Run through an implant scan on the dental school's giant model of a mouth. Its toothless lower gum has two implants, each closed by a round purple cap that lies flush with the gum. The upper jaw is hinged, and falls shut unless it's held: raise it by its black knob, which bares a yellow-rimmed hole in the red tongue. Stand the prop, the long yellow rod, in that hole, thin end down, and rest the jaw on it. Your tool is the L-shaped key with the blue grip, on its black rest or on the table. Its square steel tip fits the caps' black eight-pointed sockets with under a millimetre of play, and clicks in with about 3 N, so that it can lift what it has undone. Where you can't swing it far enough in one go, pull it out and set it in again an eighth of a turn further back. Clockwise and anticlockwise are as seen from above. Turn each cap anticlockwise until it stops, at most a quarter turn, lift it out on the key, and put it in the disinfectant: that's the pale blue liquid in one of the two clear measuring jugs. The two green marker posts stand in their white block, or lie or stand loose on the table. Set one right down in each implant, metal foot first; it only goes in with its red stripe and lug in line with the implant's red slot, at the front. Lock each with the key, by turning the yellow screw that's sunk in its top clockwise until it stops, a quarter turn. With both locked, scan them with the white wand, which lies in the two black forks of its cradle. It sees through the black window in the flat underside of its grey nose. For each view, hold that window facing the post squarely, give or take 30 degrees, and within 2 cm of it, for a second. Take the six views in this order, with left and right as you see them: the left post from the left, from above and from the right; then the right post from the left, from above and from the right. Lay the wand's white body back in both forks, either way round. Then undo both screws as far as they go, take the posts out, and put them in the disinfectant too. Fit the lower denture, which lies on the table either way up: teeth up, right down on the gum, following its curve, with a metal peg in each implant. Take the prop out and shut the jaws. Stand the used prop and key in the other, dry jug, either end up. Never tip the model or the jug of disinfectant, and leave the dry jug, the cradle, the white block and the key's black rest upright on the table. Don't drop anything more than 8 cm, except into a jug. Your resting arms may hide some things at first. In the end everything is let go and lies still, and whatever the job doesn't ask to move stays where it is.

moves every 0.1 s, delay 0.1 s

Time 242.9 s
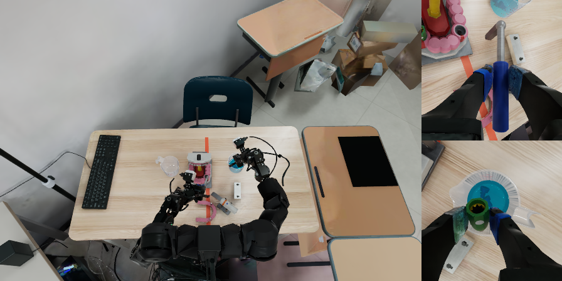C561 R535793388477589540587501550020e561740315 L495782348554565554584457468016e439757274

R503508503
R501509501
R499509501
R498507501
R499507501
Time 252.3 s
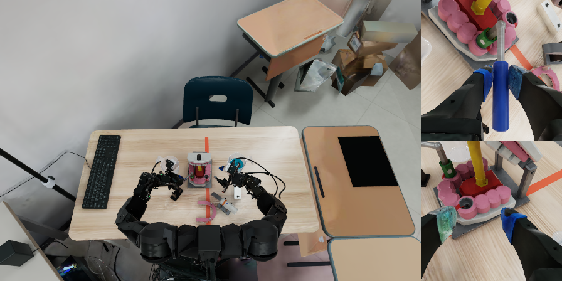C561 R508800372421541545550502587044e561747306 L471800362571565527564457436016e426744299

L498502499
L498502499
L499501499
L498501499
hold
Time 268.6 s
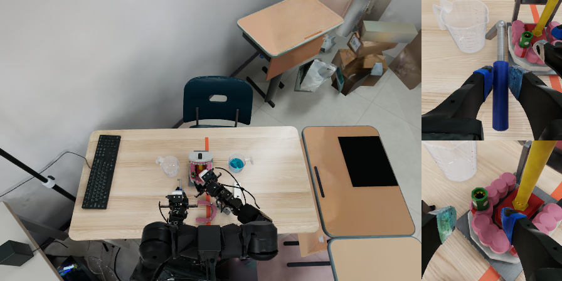C561 R484803368438544565573502569044e549755299 L467794348499541591600500501016e443753255

L499501499
L499501499
hold
hold
hold
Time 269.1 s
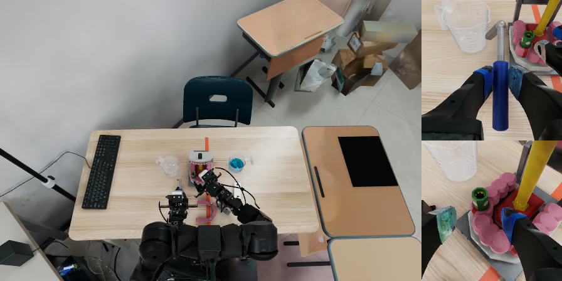C561 R484804368438544565573502569044e548755299 L466794347498540591600501502016e443753255

hold
R496503504
R492506508500498500500
R495505507
R498503510
R496505508
R494504507500499499500
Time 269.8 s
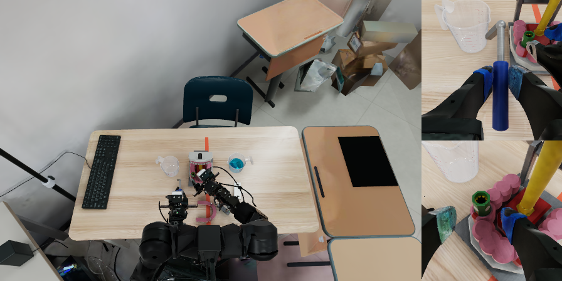C561 R481806370437545563572502570044e544755302 L466794347498541591600501502016e443753255

R498502505
R499501505
R498502506
R496502507501498500500
R496503507
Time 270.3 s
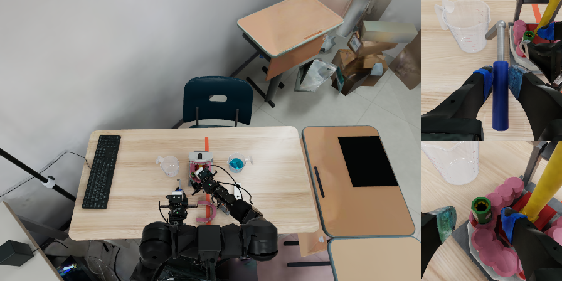C561 R479808372436545562570502571044e540754304 L466794347498541591600501502016e443753255

R499502505
R500501502
R501500502
R501499502500500500460
R500498502501500500460
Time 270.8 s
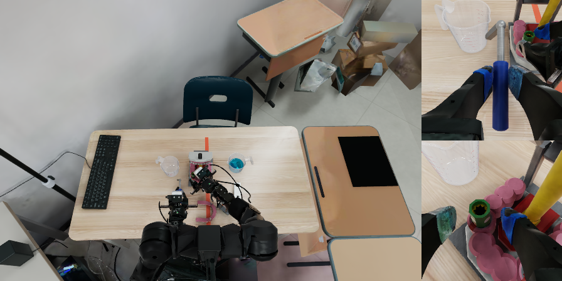C561 R478809373436546562570502571031e538753306 L466794347498541591600501502016e443753255

R501498502501500500469
R501499501500500500482
R501499501500500500482
R500499501500500500482
hold
hold
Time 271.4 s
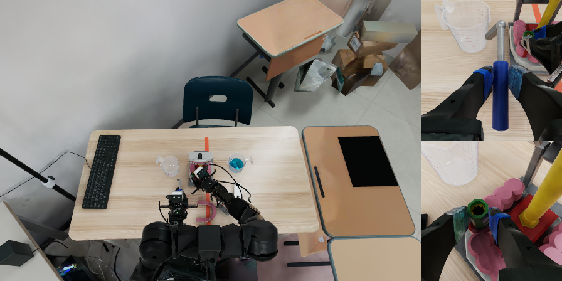C561 R479809373436546562570501571019e539753306 L466794347498541591600501502016e443753255

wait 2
R501496500
R502494500
R501496499
R501496499
R501494500
R501495500
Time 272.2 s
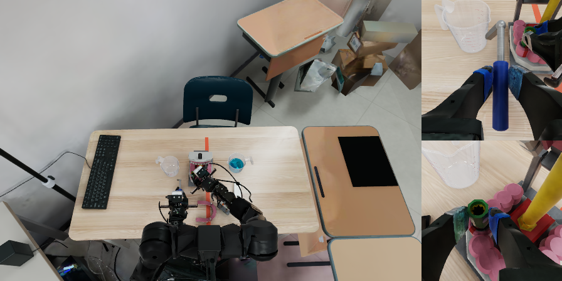C561 R478805373435545562569500572019e541753305 L466794347498541591600501502016e443753255

R502497499
R504497499
R504498499
R503498499
R503498499
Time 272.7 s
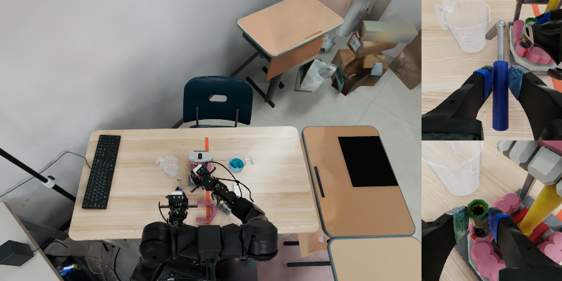C561 R478802373435544562569500572019e543753305 L466794347498541591600501502016e443753255

R503498499
R503500499
R504503499e504498502
R504505499e503498502
R503505498
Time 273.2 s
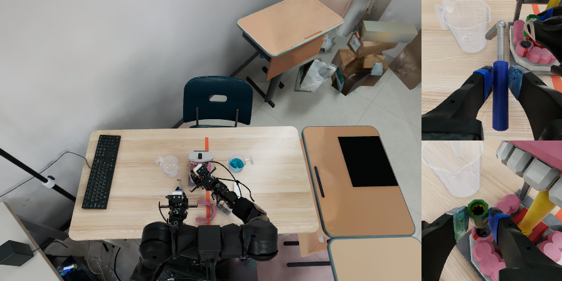C561 R478801372435545561569501572019e544753305 L466794347498541591600501502016e443753255

R503501501
R503502500
R503503500
R502502500
hold
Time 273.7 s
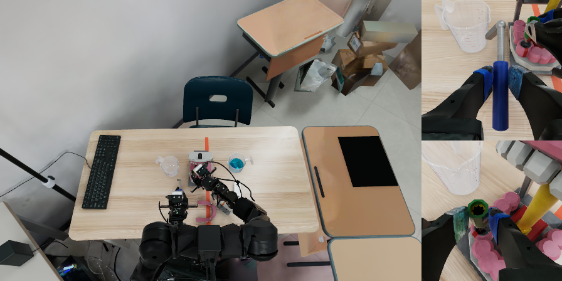C561 R478801373436545562570501572019e546753304 L466794347498541591600501502016e442753255

hold
R506495494499501500490 L499498503501505505490
R512490488 L499496506502510511490
R516488487498500500490 L497495508502512515490
R517487490497501499490 L498493511502513515490
R521486499496503497490 L497494511502513515490
R522487503495503497490 L497492511502513516490e488497510
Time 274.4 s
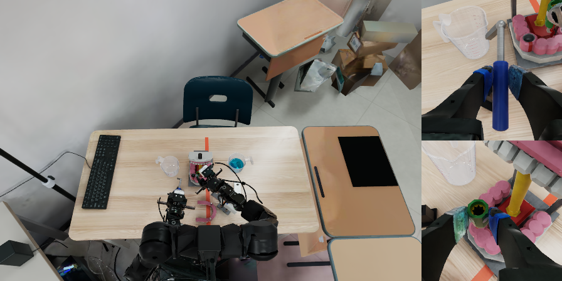C561 R487797369439550562572502569019e555752302 L464793350506541591596524483016e436752258

R528488507493504495490 L497494510502511514490e490497509
R533488507492504493490 L497494509502510512490
R528486508494504494490 L497494508502508511490
R528488509493504495490 L498495507501508510490
R531491509491504494490 L499495508502509510490
